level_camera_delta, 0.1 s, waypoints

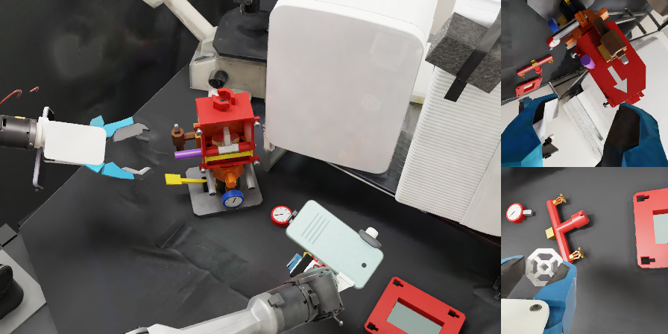R 115 994 539, 15 82 55, 80 23 -56, 45. L -198 877 746, 91 37 19, 4 -54 84, 62. Camera 1119, 0 78 63, 100 0 0

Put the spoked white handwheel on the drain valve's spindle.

R457463524513484508455 L512489466487512488501
